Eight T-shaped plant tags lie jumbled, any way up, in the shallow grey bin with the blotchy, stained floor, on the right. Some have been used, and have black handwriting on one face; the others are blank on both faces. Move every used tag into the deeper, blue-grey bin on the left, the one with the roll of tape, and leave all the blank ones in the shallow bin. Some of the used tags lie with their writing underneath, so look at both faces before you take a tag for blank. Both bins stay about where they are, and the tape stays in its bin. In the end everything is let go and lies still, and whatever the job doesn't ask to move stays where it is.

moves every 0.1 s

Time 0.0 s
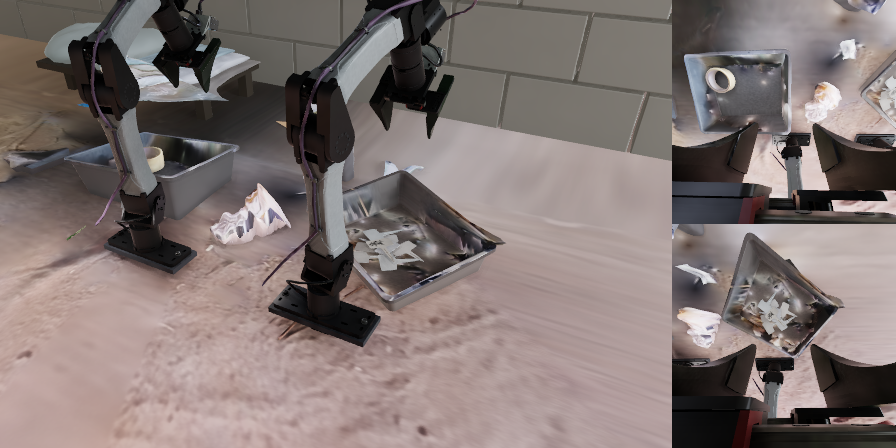C534 R537615506523589539587500450087 L415615571523589539588499452087

R498509500 L509505494499507503500
R495518499 L519511488499515507500
R493524498 L526515483499521510500
R491520499503500498500 L526515482500524511500
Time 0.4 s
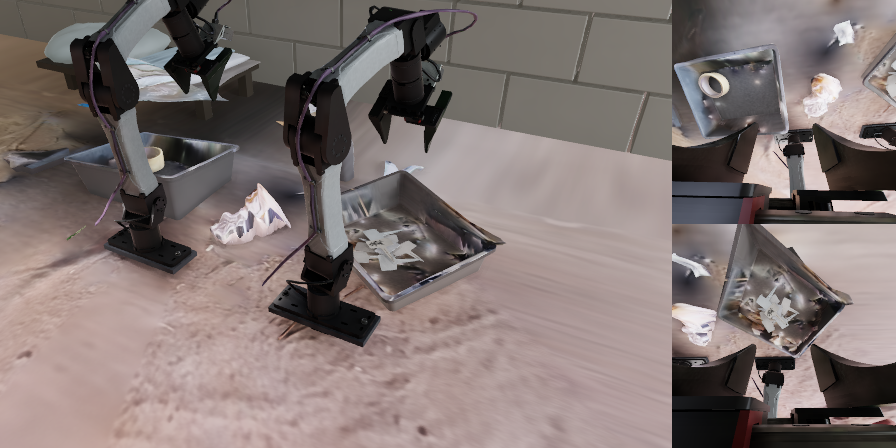C534 R536623505520591536587501450087 L422619567523592532580501440087

R492516501505500496500 L521512483502524511500
R493516502506500496500 L519511483503524511500
R494517503505501497500 L518511482504525512500
R495518503505501497500 L517510481504525511500
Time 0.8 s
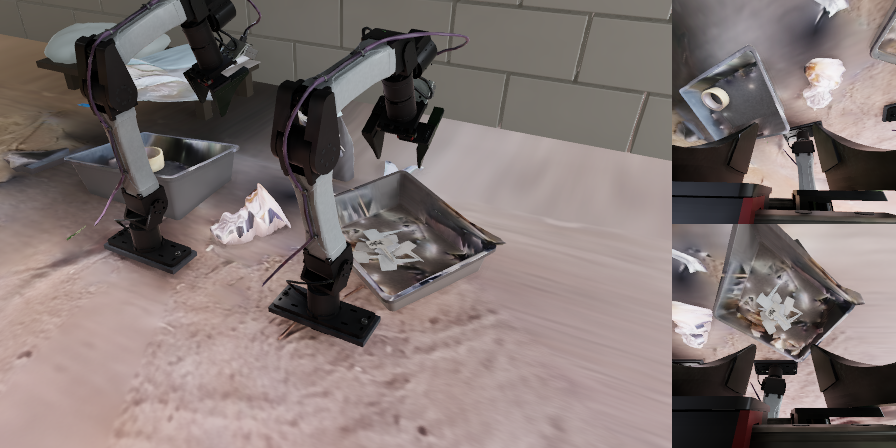C534 R533631504520591538587501451087 L430624560520595525561508421087

R494519503504501497500 L515509480505525511500
R494519502504501497500 L513508480505524511500
R494518503504501496500 L511507479506525510500
R495518503505501496500 L510506479506525510500
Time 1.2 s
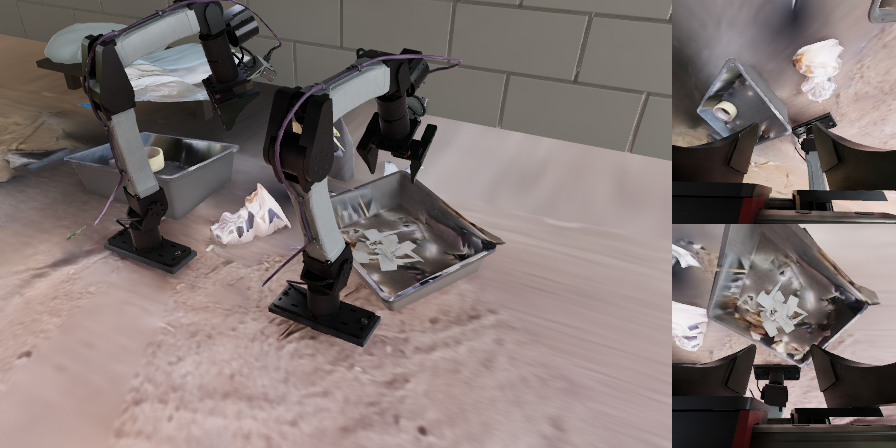C534 R530640504519590538588501452087 L436629552515597521536514408087

R495519502504501496500 L508506479507525510500
R496519502504502497500 L507504479507525509500
R496519502504502497500 L506504480507525509500
R496519503504502497500 L505503480507524509500
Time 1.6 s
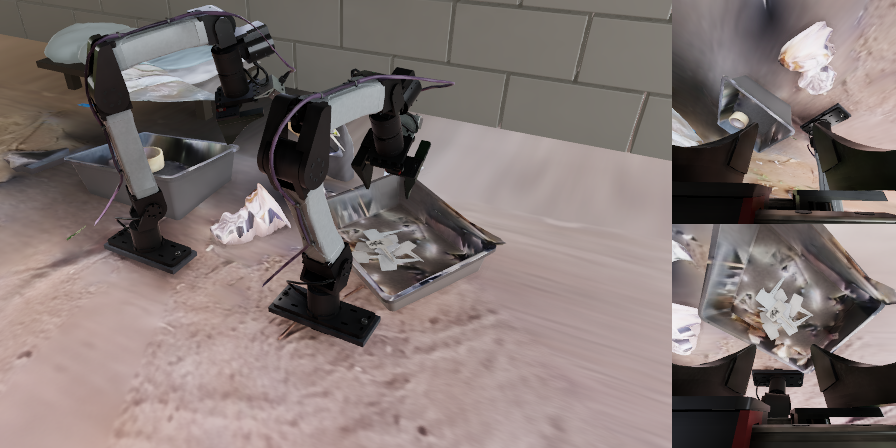C534 R528649503520590538588501452087 L441633544511597521509520402087

R498510503504502497500 L501500488506517506500
R499508504504501496500 L499500489506516505500
R499507503504501496500 L498499490506515505500
R497510501504501497500 L498500488506516505500
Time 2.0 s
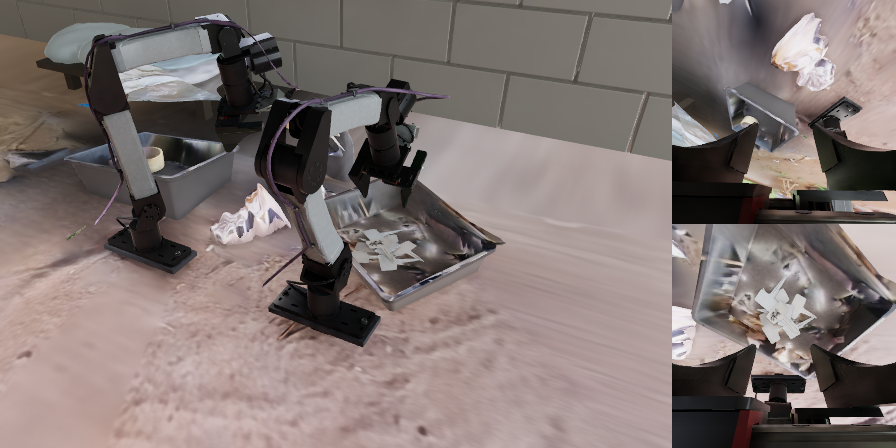C534 R527654503520590540588501452087 L443635540508597522491523403087

R498506501503502498500 L498497492505512503500
R499503502503502498500 L496496495505510502500
R499502503503501497500 L496495496505509502500
R498504501503501498500 L496497493505510503500
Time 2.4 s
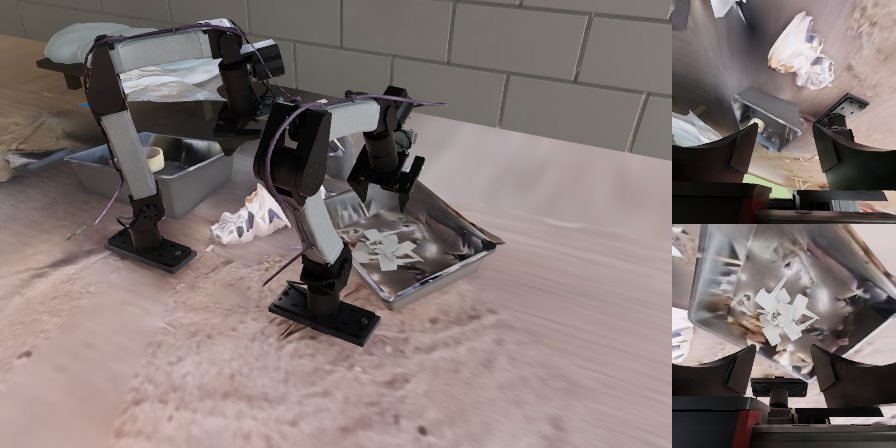C534 R526657504521589540588501452087 L444636537507597523480524405087

R498505500502501498500 L497497493504510503500
R498504500502501498500 L496497494504510503500
R498504501502501498500 L496497495504509502500
R499501501502501498500 L495496497504507502500
